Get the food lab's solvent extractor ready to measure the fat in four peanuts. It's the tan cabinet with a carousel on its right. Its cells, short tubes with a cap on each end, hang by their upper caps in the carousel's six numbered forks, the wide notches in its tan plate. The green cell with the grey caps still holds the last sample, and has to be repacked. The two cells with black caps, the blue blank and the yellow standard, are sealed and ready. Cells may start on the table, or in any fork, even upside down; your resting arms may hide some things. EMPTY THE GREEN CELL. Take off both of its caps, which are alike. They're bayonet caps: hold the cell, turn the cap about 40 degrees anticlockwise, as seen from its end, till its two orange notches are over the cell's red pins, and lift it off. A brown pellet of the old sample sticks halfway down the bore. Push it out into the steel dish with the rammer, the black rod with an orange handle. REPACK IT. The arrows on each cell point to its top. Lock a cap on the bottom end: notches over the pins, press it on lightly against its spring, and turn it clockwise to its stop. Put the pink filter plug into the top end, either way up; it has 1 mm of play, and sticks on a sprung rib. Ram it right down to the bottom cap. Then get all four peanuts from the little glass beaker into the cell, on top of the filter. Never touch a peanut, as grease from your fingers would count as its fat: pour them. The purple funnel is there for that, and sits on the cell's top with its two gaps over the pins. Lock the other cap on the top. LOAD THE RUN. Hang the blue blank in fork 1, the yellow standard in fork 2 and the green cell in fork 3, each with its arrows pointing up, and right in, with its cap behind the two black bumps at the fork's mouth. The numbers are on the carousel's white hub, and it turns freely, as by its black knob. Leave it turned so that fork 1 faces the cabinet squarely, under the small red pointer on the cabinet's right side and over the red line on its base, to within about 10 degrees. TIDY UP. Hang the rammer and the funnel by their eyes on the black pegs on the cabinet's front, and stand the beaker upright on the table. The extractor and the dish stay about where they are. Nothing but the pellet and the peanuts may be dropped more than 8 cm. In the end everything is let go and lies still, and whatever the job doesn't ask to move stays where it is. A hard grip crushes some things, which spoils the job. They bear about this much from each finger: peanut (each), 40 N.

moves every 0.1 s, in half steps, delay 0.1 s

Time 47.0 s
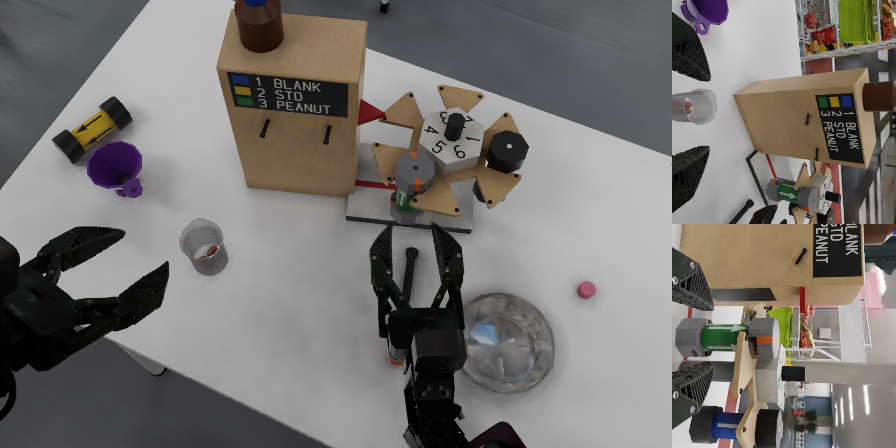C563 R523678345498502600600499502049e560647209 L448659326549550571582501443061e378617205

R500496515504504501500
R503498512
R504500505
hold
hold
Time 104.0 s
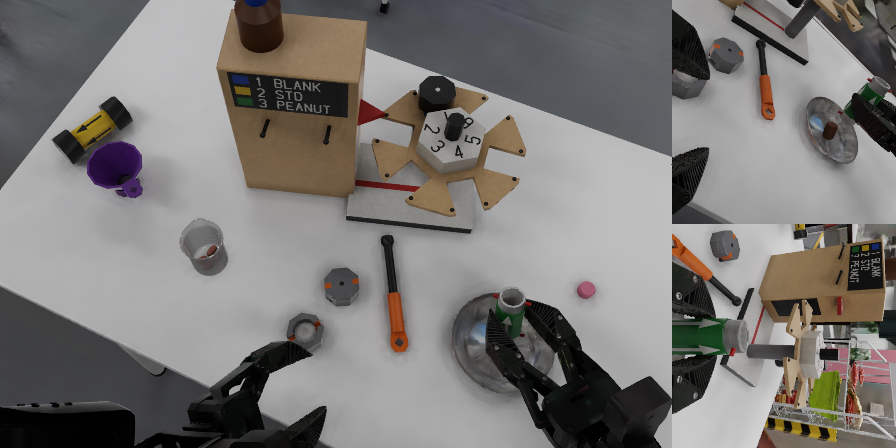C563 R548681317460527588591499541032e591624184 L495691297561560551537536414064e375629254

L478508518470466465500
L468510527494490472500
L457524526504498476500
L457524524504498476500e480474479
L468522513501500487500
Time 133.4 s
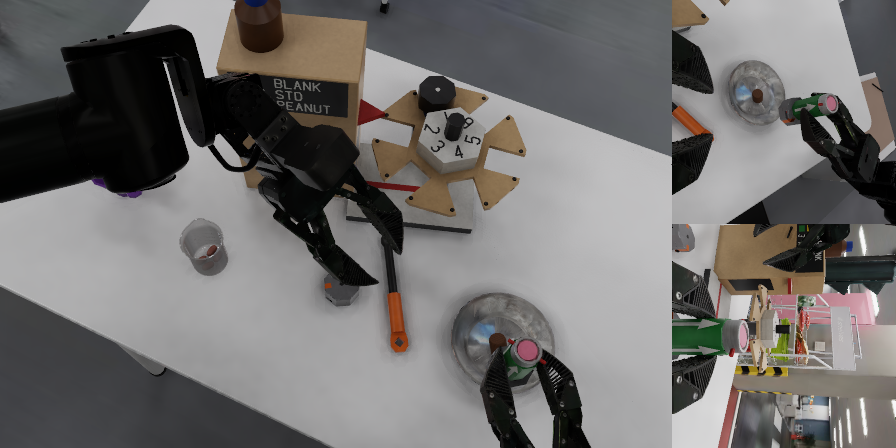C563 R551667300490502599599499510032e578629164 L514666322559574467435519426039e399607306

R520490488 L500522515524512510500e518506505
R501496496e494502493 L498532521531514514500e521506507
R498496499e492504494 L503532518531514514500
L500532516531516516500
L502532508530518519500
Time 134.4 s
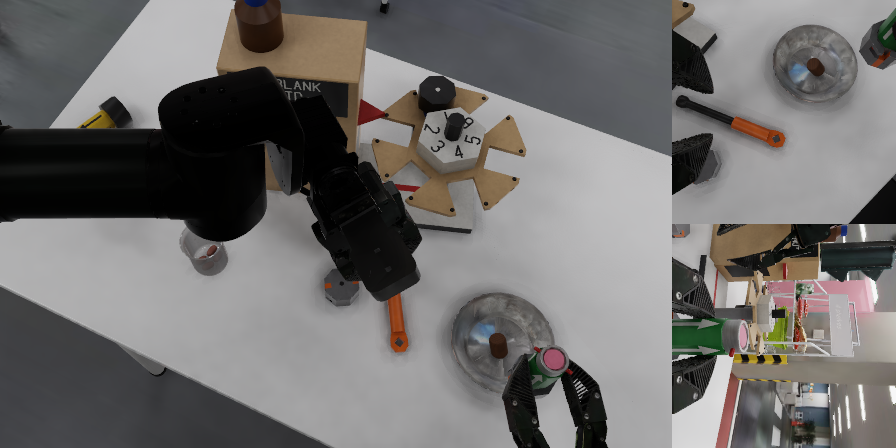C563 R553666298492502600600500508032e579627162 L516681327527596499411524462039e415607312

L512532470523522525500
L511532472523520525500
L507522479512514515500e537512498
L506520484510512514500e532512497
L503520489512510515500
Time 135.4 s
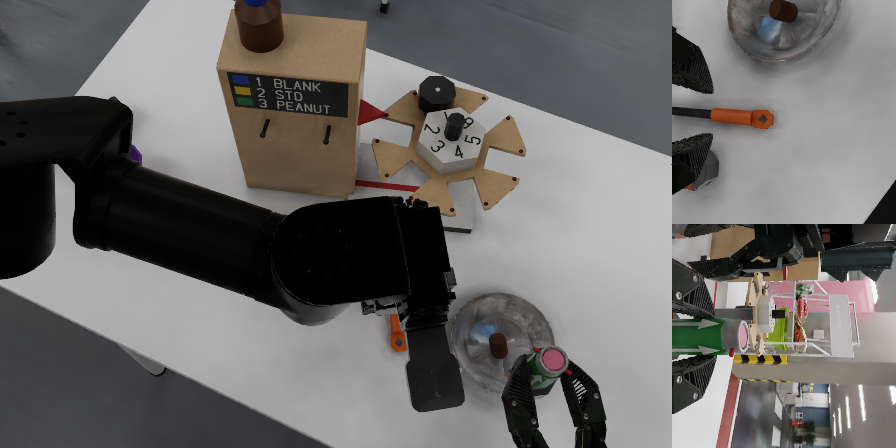C563 R553666298492502600600500508032e579627162 L520690319503598521401506487039e435609313

L500512492507508511500
L502512493508508508500
L501510496506504507500
L498506494
hold
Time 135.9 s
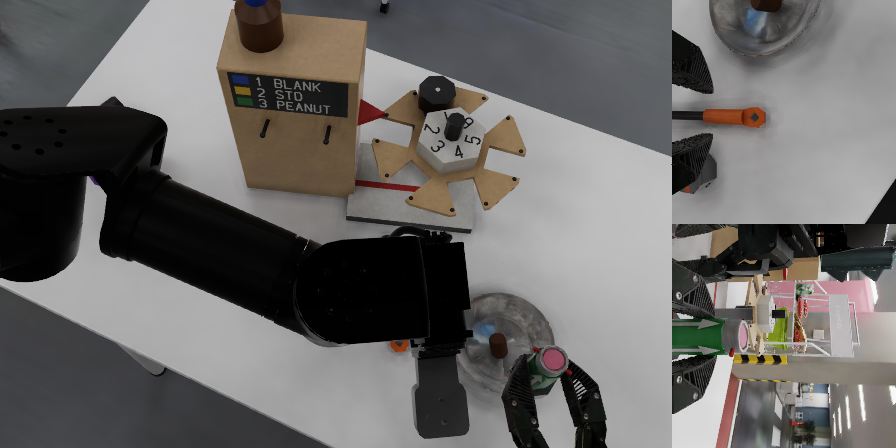C563 R553666298492502600600500508032e579627162 L521692318499597525400501492039e439610312

hold
hold
hold
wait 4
L498520507
L497536511502502499500
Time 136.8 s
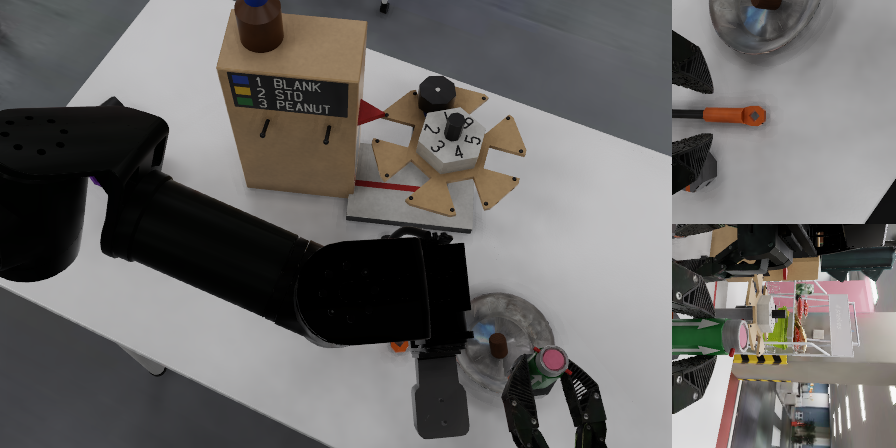C563 R553666298492502600600500508032e579627162 L521693318499597526400501492039e439610312

L494540508
L495526504
L499522502
L499522504
L499520502
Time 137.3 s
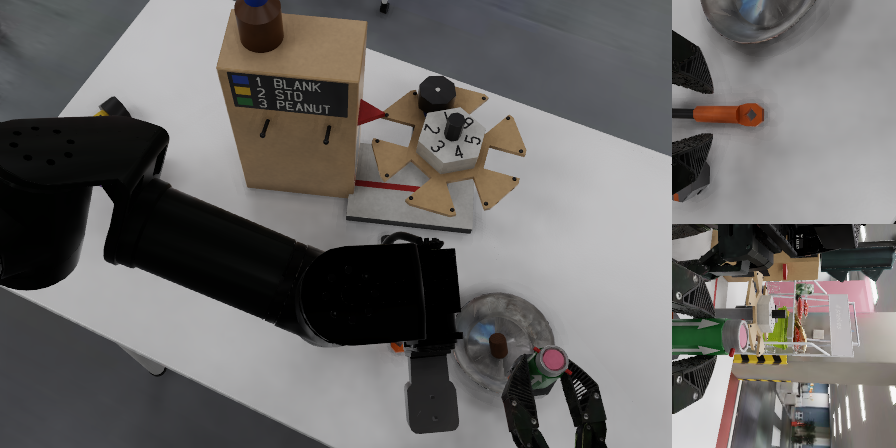C563 R553666298492502600600500508032e579627162 L520699320499596527400501493039e439612311

L499516502
L500516500
L500516500
L500516500
L500514500
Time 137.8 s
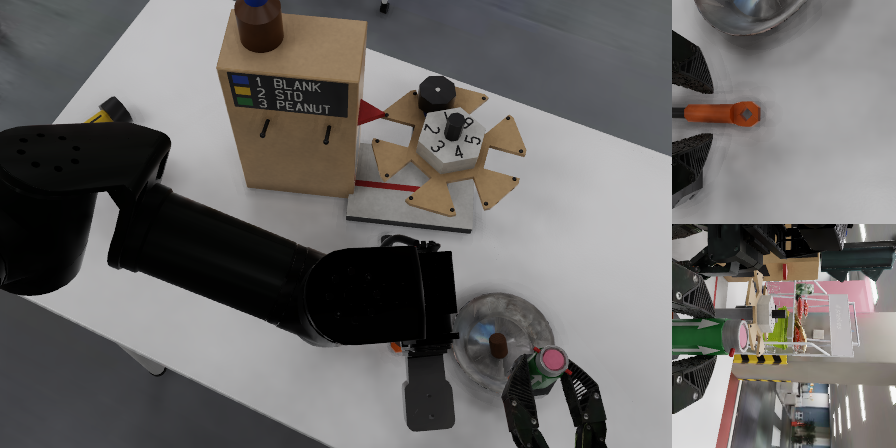C563 R553666298492502600600500508032e579627162 L519703321499596527400501493039e440613311

L499508498498502501469
L501504498500502500469
L502502499500500500476
L500502500500500500491
L499502498500500500491
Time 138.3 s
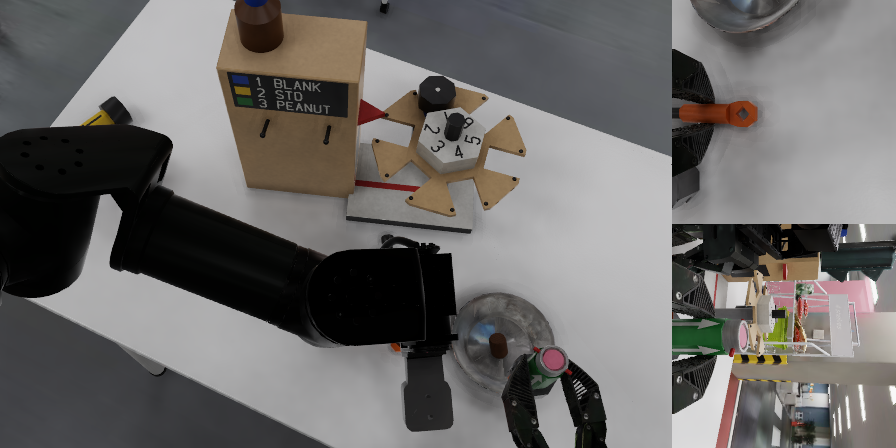C563 R553666298492502600600500508032e579628162 L520704321499596527400500493018e439613311

L499502498500500500491
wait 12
R478508510500494500490 L498470501499500498490
R454518521499488498490 L496440501
R451520524499486498490 L499426511501498496490
R449520526500484500490 L492432515498496484490
R444522530500484500490 L478436517497494476490
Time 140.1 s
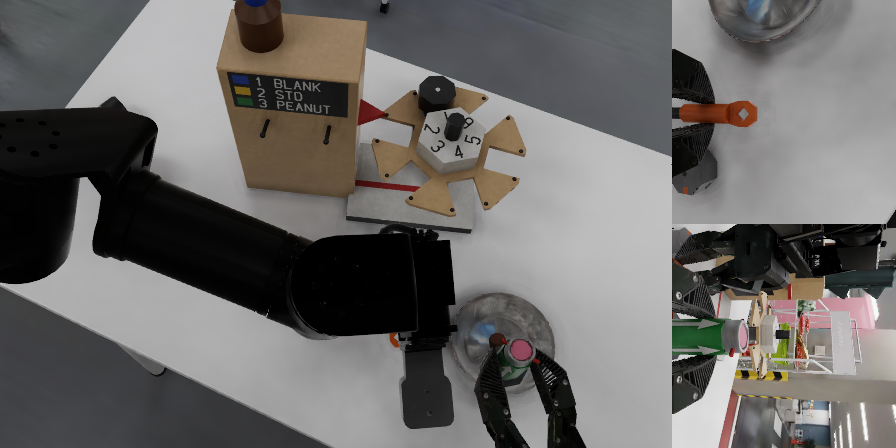C563 R543670303481502598598499519032e576632166 L518693321503597525400505493018e433609312

R441522529500484500490 L473438522497494476490
R441520529500484500490 L476440517497494476490
R440522531499484498490e469534531 L474442518497494474490
R442522531499484498490e469532531 L473446516497494476490
R446520529500484500490 L468440519499494473490
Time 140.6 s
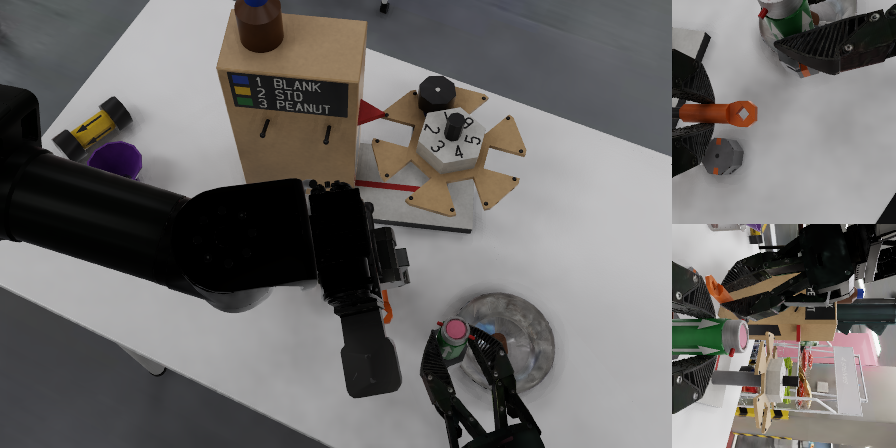C563 R527675310467502594594499533032e570640174 L511680325523595523404526487018e412605312

R444522530500484500490 L468434519498494469490
R453518523500488500490 L470446519498494478490e424486471
R478510512500494500490 L471446516498494478490e427484468
R497504505 L471438516496494472490
L474454520499494482490
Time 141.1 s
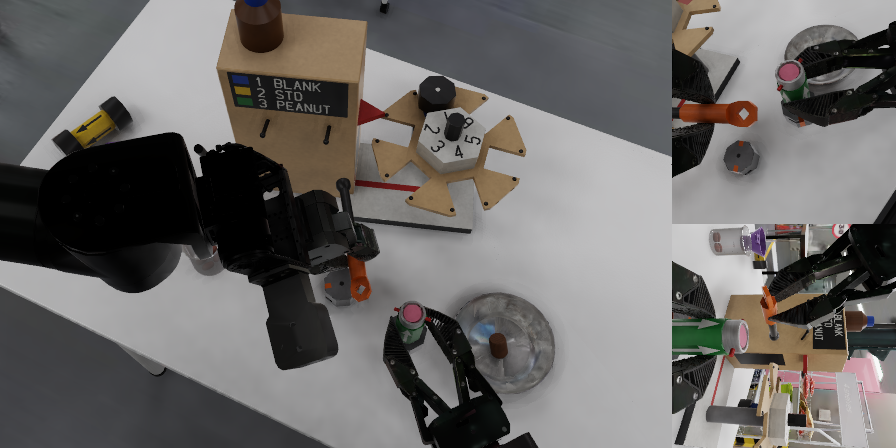C563 R519679314459503591591498541032e566644180 L504666327544587521414548482018e394601306

L489478511484462486490
L501492502464428481490
L507494494459420478490
L507492494458420476490
L509490495456420477490
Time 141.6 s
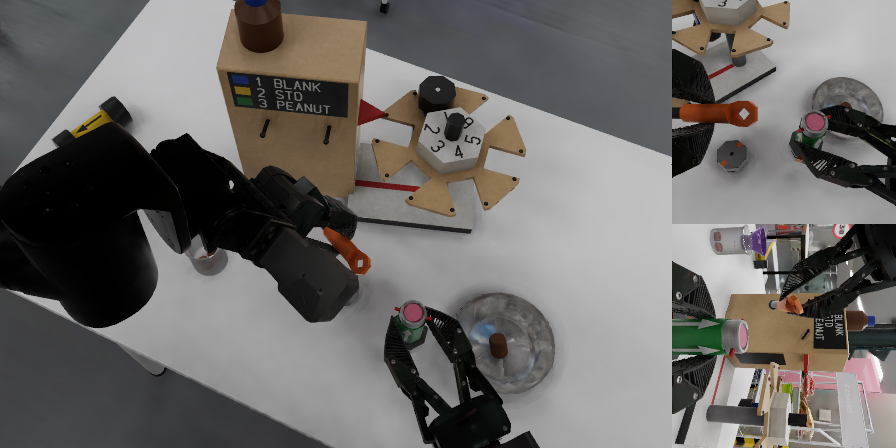C563 R519679314459503591591498541032e566644180 L501665329544587523450545426018e393607302

L510490497456418477490e571602480
L508462483472452473490e527584462
L505438465485486467490
L495452483494498479490
L493454483495498481490
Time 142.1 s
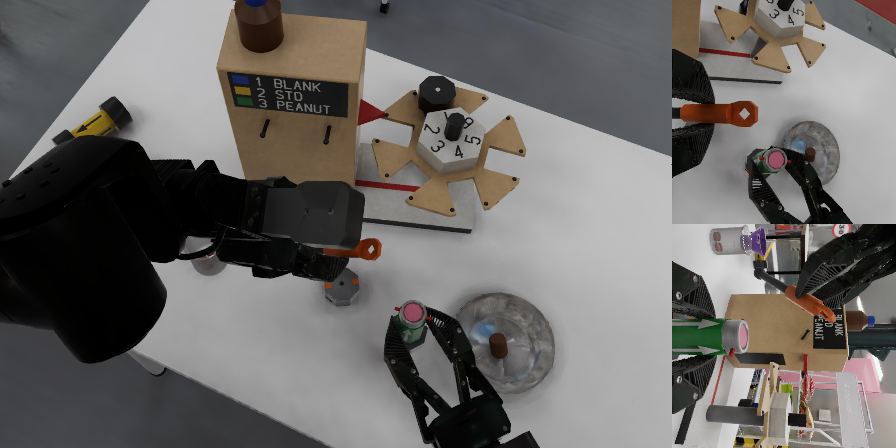C563 R519679314459502591591499541032e566644180 L502657324554582519489530405018e398623295

L492442471493496475490
L493446475494496477490
L493446475493496475490
L494436471492496471490
L494448477494496477490
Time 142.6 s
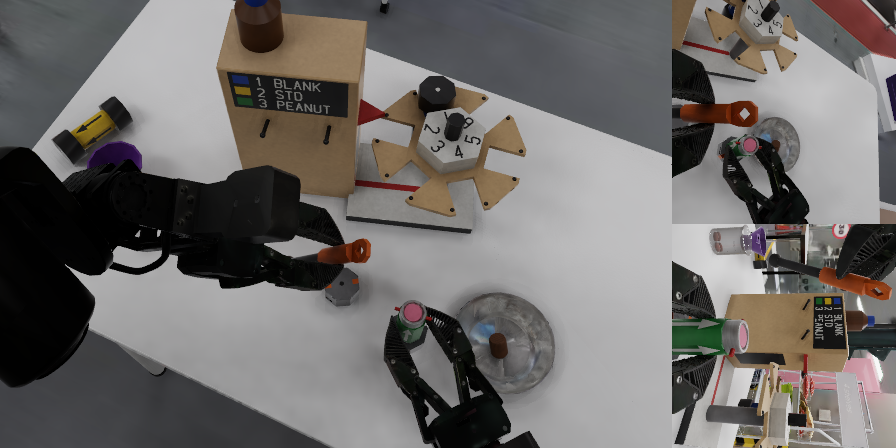C563 R519679314459502591591499541032e566644180 L500644316570570515497524403018e393631282

L502454479493498475490
L511450472489498468490
L527460478486496464490
L542474486486498464490
L553496496485498469490
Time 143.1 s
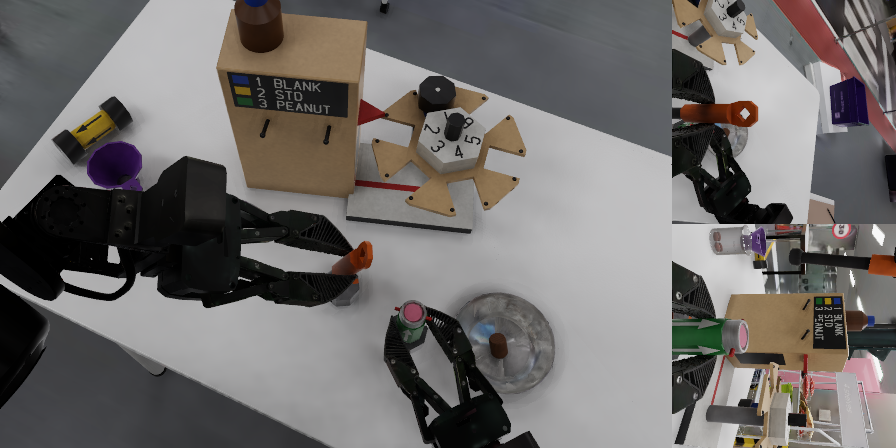C563 R519679314459502591591499541032e566644180 L506635310587549510503514401018e397642266

L551508505487498475490
L546510502488500480490
L527508501492500488490
L521504500495502491490
L523504502495500491490
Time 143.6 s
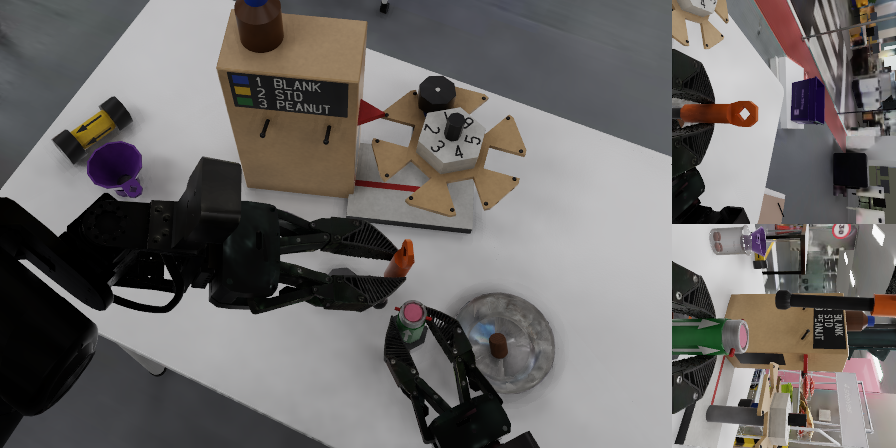C563 R519679314459502591591499541032e566644180 L516636310593535506505505400018e404649254

L524504504495500491490
L519504501495500491490
L513502503498500492490
L513502503498500494490e499500502
L513502503496500495490e498498507
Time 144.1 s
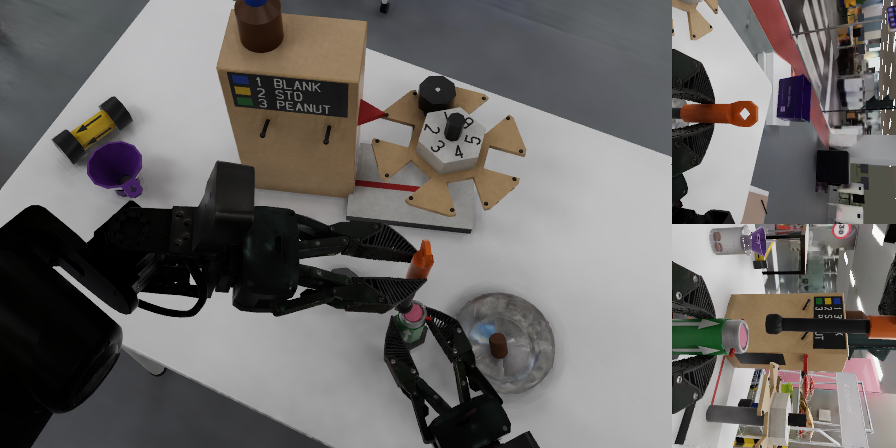C563 R519679314459502591591499541032e566644180 L521637310596529506505502400018e407650251

L511502503
L512500505499500496490
L507496504
hold
hold
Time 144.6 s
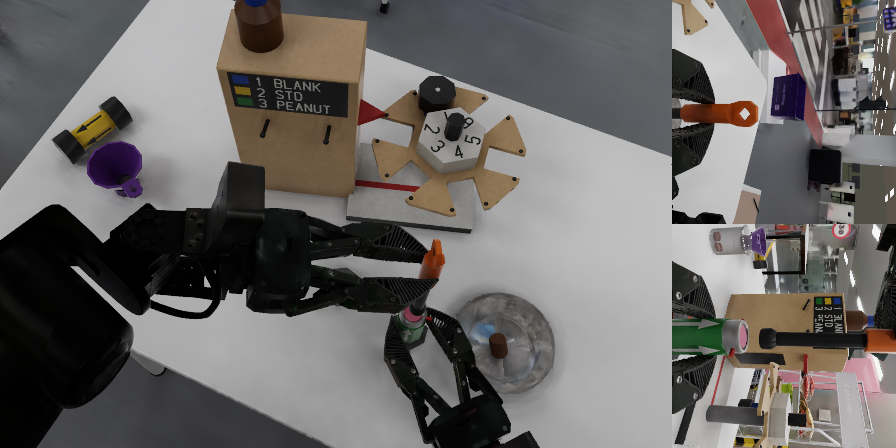C563 R519679314459502591591499541032e566644180 L523638310596527505505500400018e407650251

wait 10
L497504497502502501490
L496508495506502500490
L495518497
L497526497
L499522498
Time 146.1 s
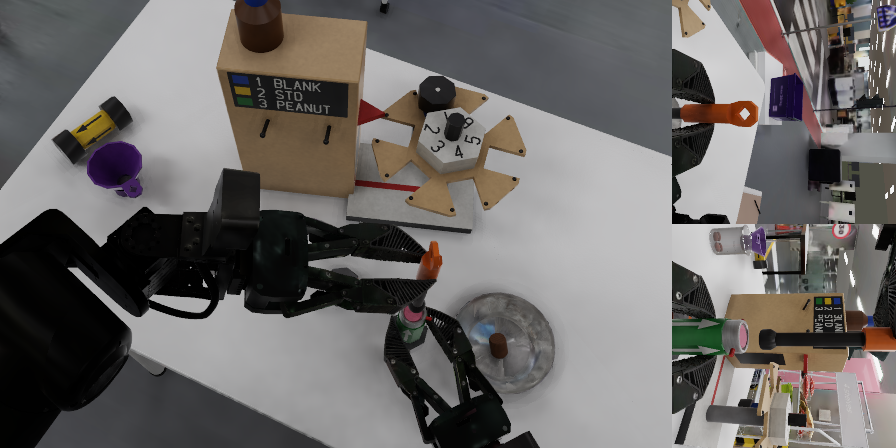C563 R519679314459502591591499541032e566644180 L522639310597526505504503400018e406650250

L499516496e487496504
L499514498e487494506
L499516496
L501518496
L499518498
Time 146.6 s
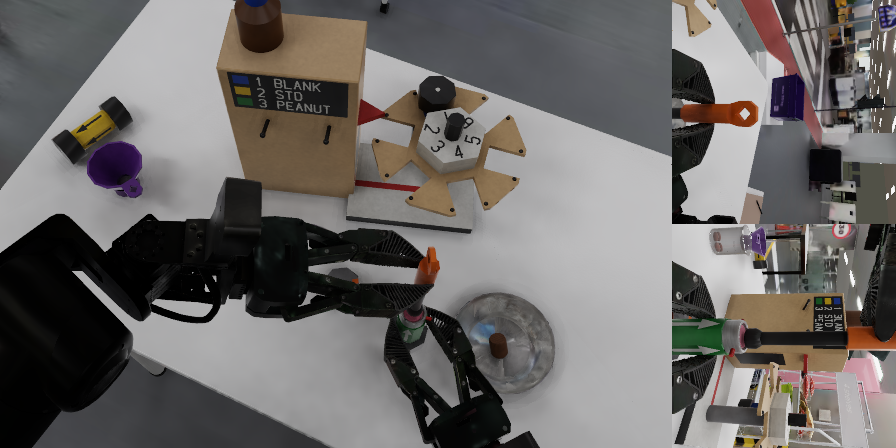C563 R519679314459502591591499541032e566644180 L522642310596526505504503400018e404649250

L499514498
L499510498
L499508498
L499508498
L498508499
L498508499
L499508498
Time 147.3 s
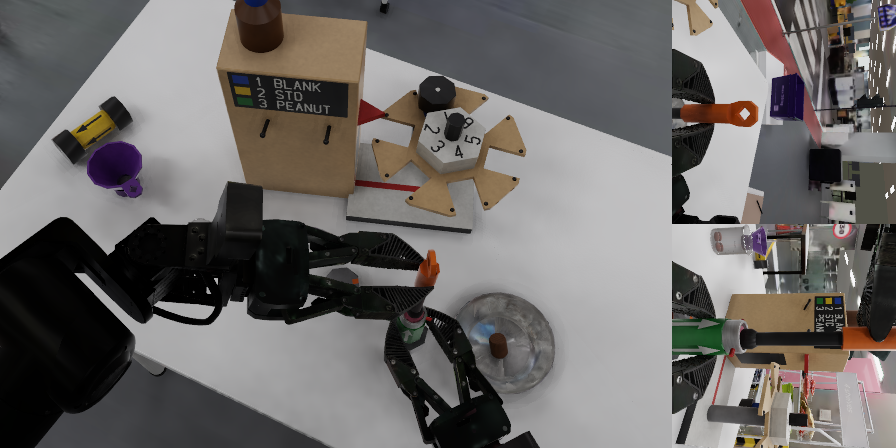C563 R519679314459503591591499541032e566644180 L522643310596526505504503400018e403649249

L500506500
hold
hold
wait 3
L500520500
L500542500
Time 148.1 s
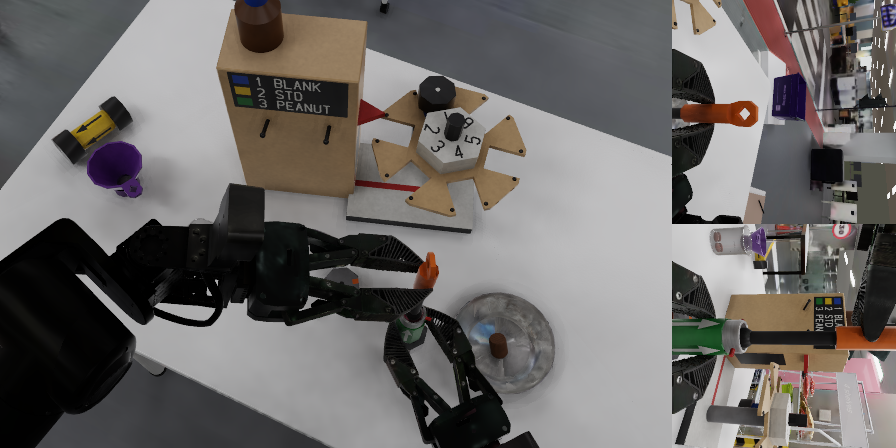C563 R519679314459502591591499541032e566644180 L522645310596526505504503400018e403649248

L498552501
L500544500
L500536500
L500520500
L500516500
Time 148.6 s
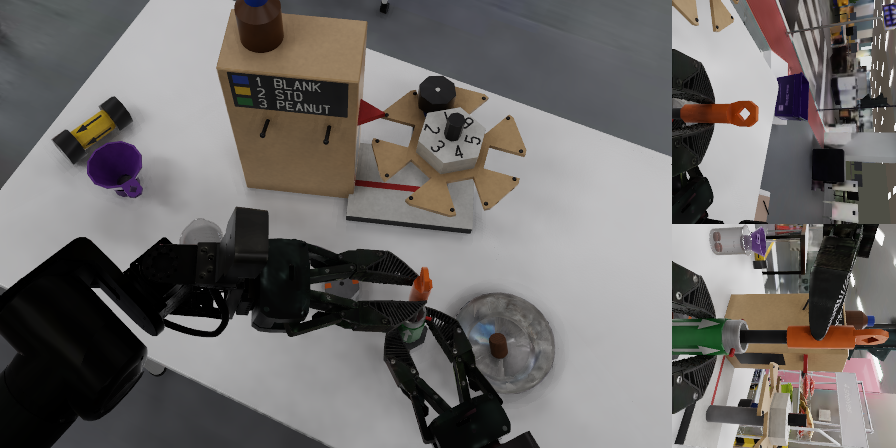C563 R519679314459502591591499541032e566644180 L522655310596526505504503400018e402648245

L500514500
L500516500
L500514500
L500514500
L501514502
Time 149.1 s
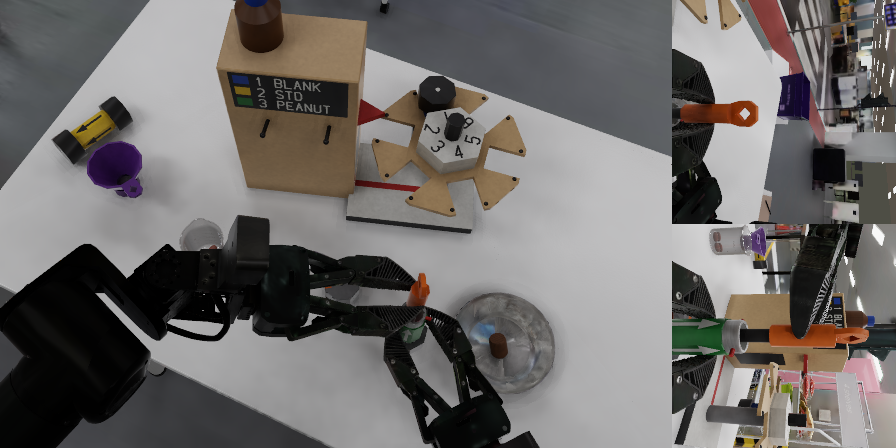C563 R519679314459502591591499541032e566644180 L522658310596526505504503400018e401648245

L501514502
L502508501
L502504501
Le496498507
Le496498507
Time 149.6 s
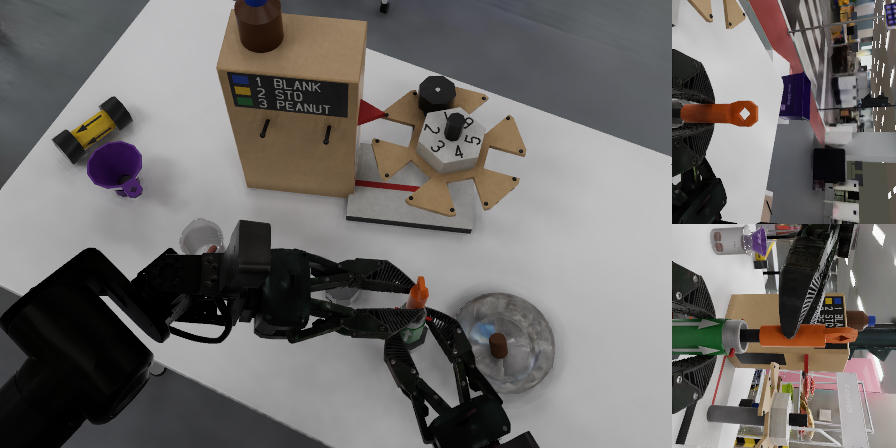C563 R519679314459503591591499541032e566644180 L522660310596526505504503400018e401648244

hold
hold
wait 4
L498466499
L498430499
L502398499
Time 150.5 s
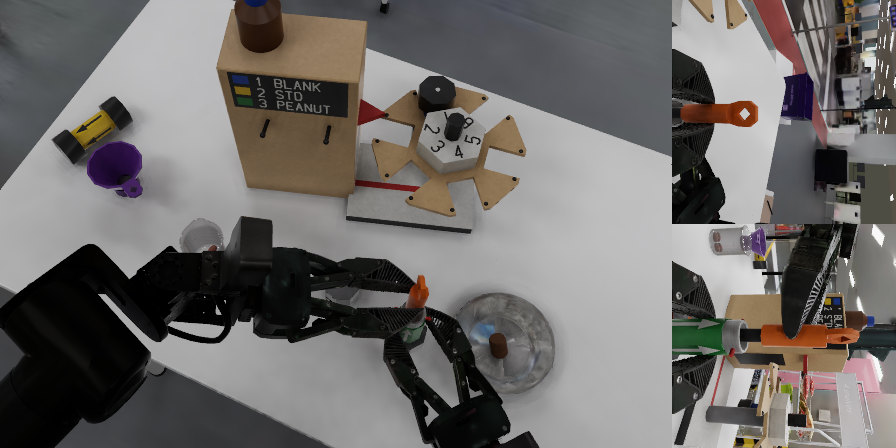C563 R518678314458502591591499542032e566644180 L522657310596528505505501400018e401648246

R502506499 L504390499
R502506499 L491400507502496499490
R502504499 L481410514501488502490
L466434526499476504490
L455454531498470507490
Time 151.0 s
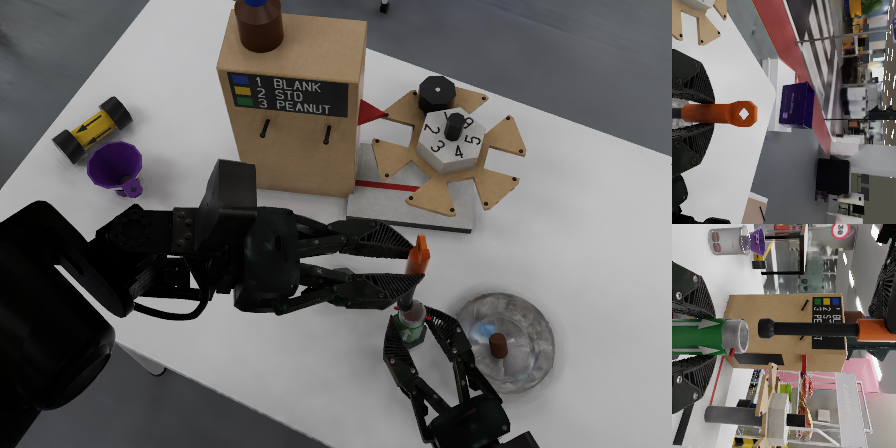C563 R518678314459502591591499541032e566644180 L517636313594532514515500401018e405649253

L453474532498466507490
L455478531497466505490
L457498526495466505490
L462506529499464504490
L468526519497466505490
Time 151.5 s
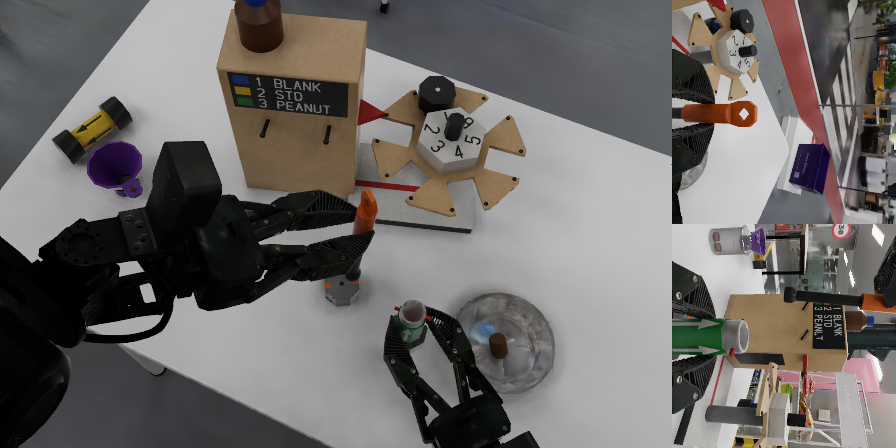C563 R519679314459502591591498541032e566644180 L505637323581541542547498412018e411651248

L471540514495466504490
L472546512495466504490e502500433
L474546511497468503490e503496435
L476546519497466503490
L481548520494466502490
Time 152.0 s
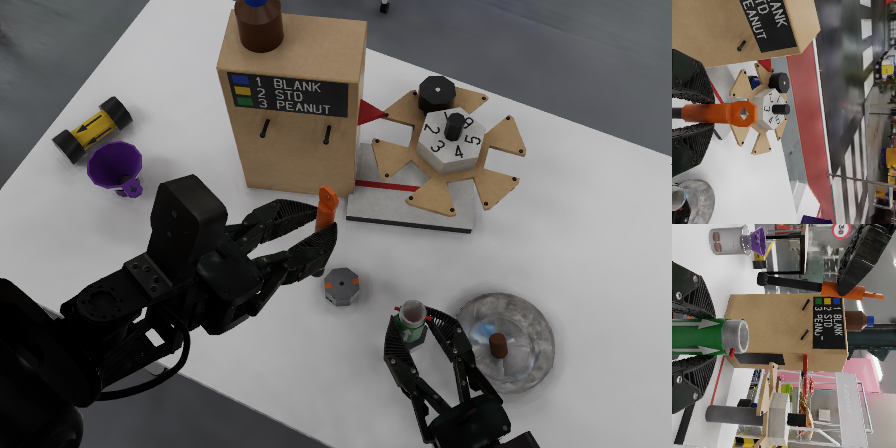C563 R519679314459502591591499541032e566644180 L495649329560546565573499432018e415652235

L491540527496466501490
L495536535498464501490e535500478
L507530542501466498490e536504494
L508528552502466499490
L510514528499480498490
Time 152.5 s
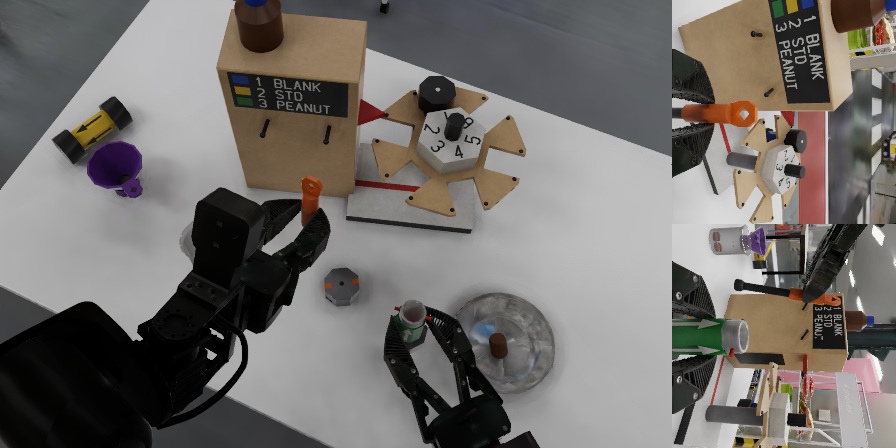C563 R519679314459502591591499541032e566644180 L492660340534548581592501461018e423652229

L512506528501484498490
L506508536504478499490e510506528
L513510532503480497490
L510504522501488498490
L509502516501492498490e503504524
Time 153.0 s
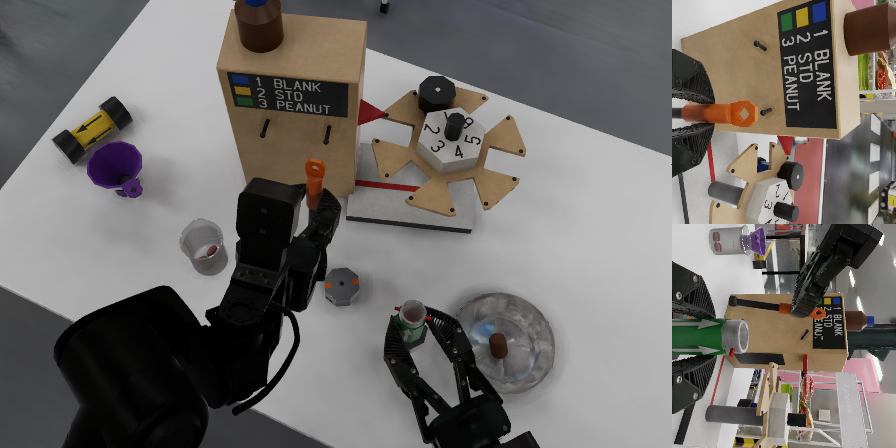C563 R519679314459502591591499541032e566644180 L494664346521548585597501475018e428653234

L505500519501490498490e499502525
L505502517502490499490
L506498515501492498490
L508500512501494498490
L506498513501492498490e489502528
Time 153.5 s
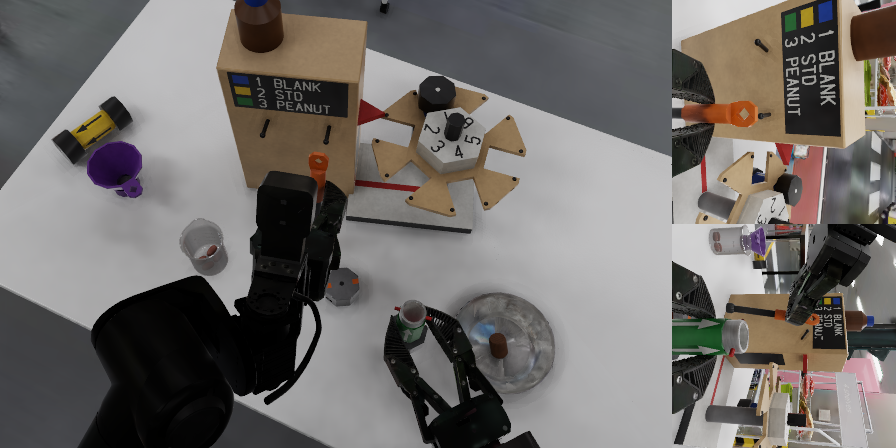C563 R519679314459502591591499541032e566644180 L494666350514547587599502483018e429654238

L506498513501492498490e483502536
L504496513
L504494507
L503492503
L502492501
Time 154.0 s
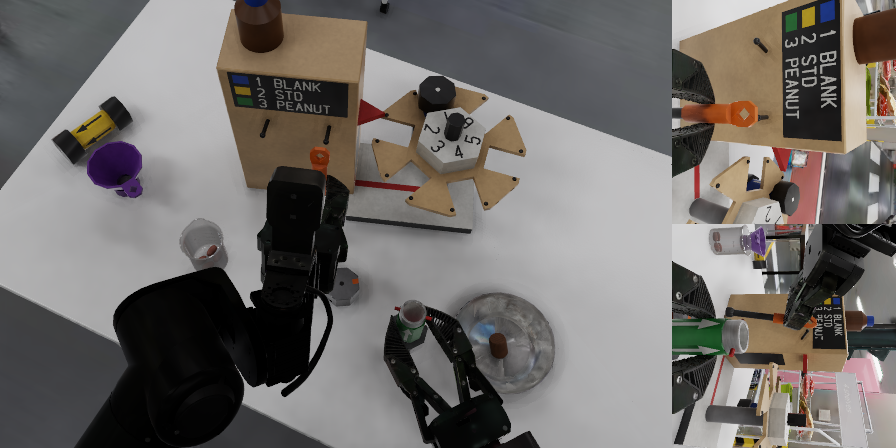C563 R519679314459502591591499541032e566644180 L494666352511547588599502487018e428654242

L502494501
L502494501
L502494501
L502496501
hold
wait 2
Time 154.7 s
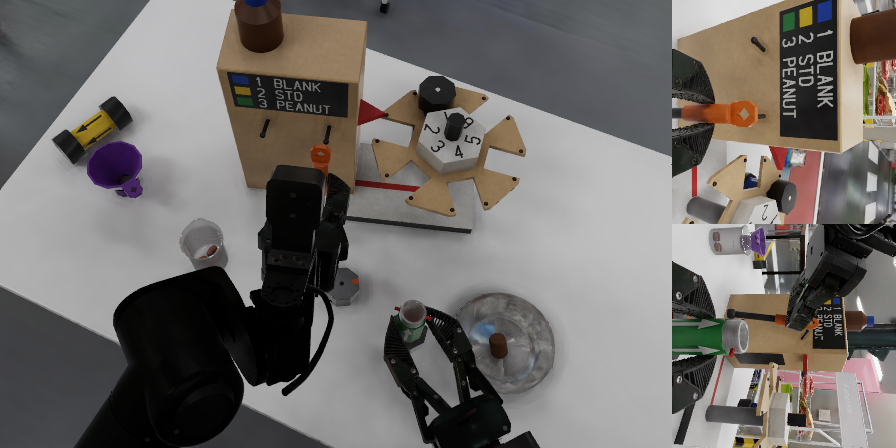C563 R519679314459502591591499541032e566644180 L495666352511547588599501487018e428654243

hold
L504502505494498500490
L509504510486496502490
L505504519492496500490
L503504526e488498541
L500512523e469498544
L501510525503500503490
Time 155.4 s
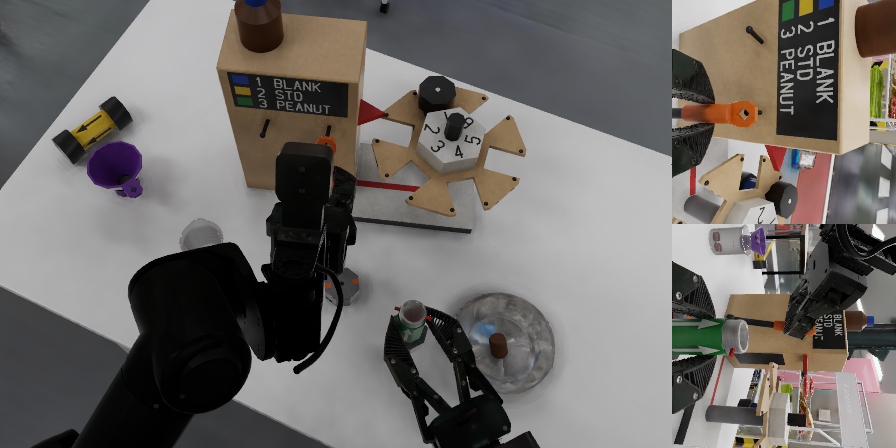C563 R519679314459502591591499541032e566644180 L496667357510551585599500489018e430654248

L502506514
L501506510506500500490
L501506512510500499490e456494527
L501510510508500500490e449492535
L500508508505502503490
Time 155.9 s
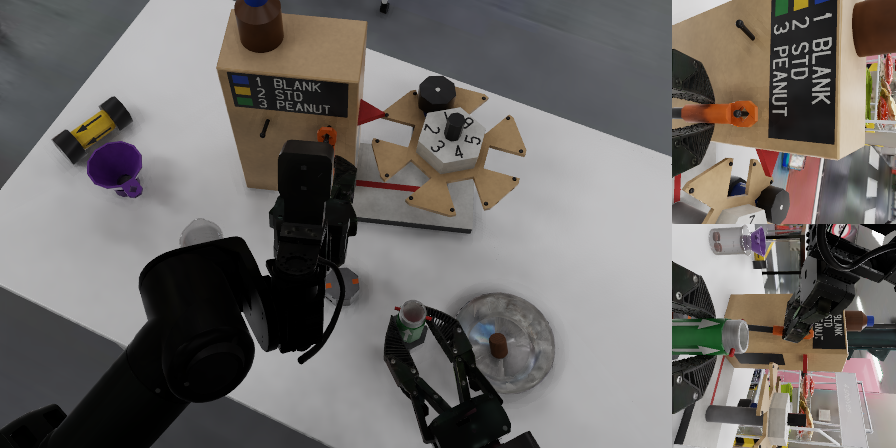C563 R519679314459502591591499541032e566644180 L496668360510546588599500489018e424653254

L502506506506502500490
L502508508510500499490
L500512508511500501490e471494516
L501510504506500500490e473492522
L498506501
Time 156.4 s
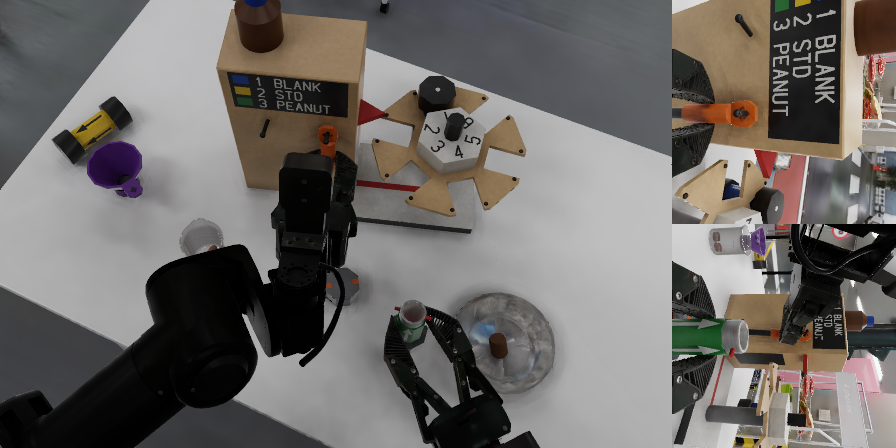C563 R519679314459502591591499541032e566644180 L497669363510539591599500489018e419652257

L501504498
hold
hold
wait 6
L500500500500500500523
L500500500500500500523
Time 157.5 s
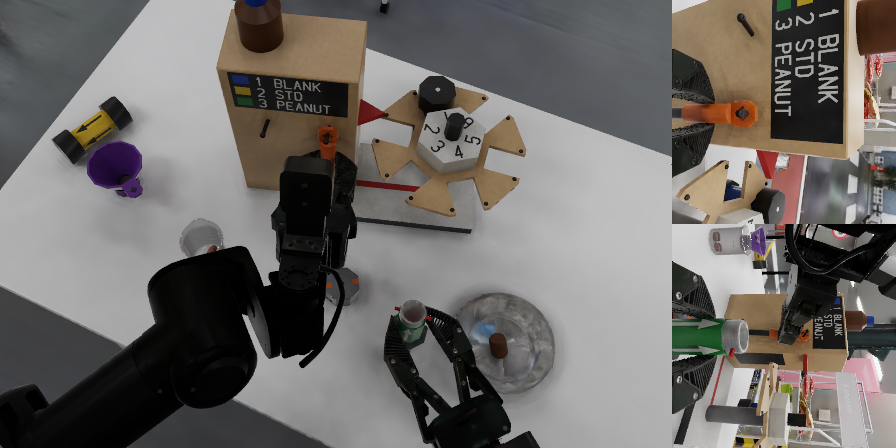C563 R519679314459502591591499541032e566644180 L497670362510539591599500489019e418652259

L500500500500500500519
L500500500500500500508
hold
hold
hold
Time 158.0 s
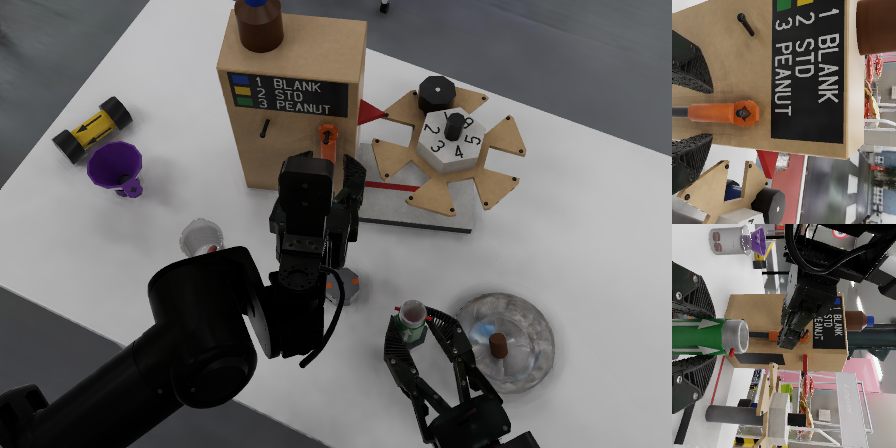C563 R519679314459502591591499541032e566644180 L497670362510539591599500489040e418652259

hold
hold
hold
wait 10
L491490474500500500517
L483478447500502500517
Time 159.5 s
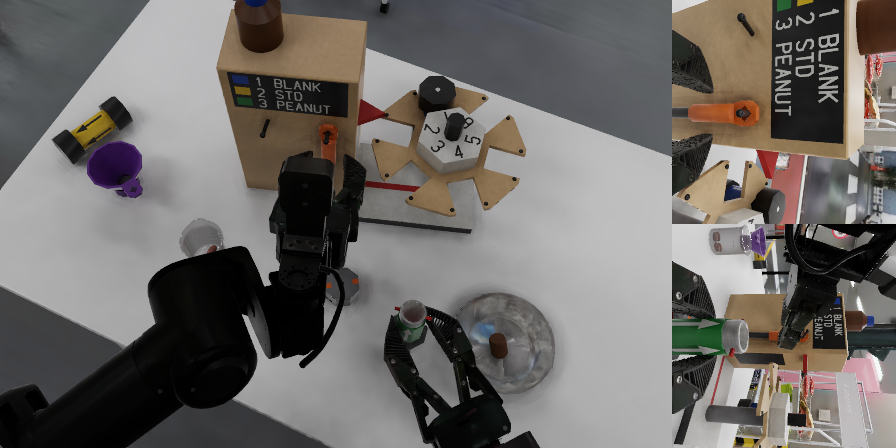C563 R519679314459502591591499541032e566644180 L496669361510539592599500489043e416651257

L485480440500502500513
L466498474500504500505
L443514503502506499500
L425520521
L449516512501502502500
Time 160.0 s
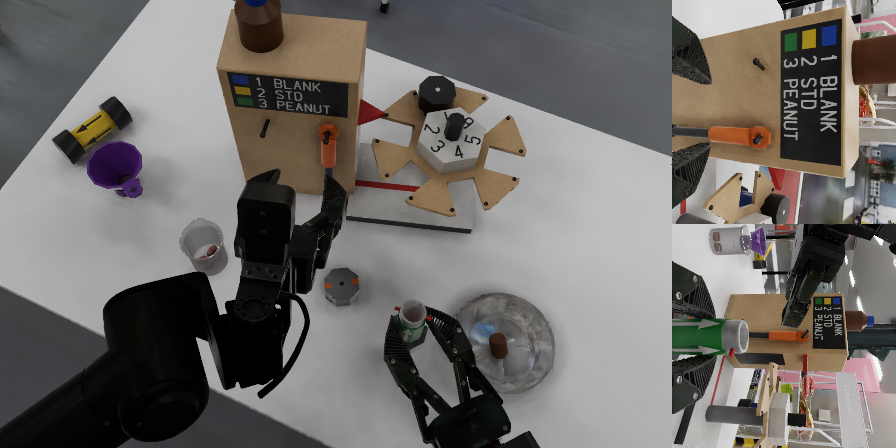C563 R519679314459502591591499541032e566644180 L486669356513538592599500486056e404649252

L452514515502504499500
L441516520502506499500
L426526525502504501500
L448516516
L447520512501502502500
